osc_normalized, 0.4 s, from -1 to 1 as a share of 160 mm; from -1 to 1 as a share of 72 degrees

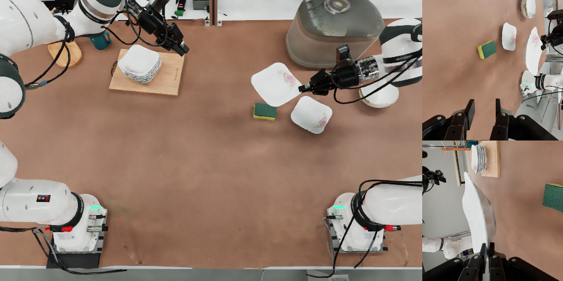R 401 -311 257, -9 92 -37, -7 -38 -92, 7. L 524 114 318, -35 -70 -62, -29 -55 78, 32. Camera -92 7 1032, 36 1 -93, 0 -100 -1

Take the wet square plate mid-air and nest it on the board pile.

[0.143, 0.636, 0.171, 0.010, 0.001, 0.215, 1.00, -0.209, -0.411, 0.038, -0.010, 0.000, -0.117, 0.27]
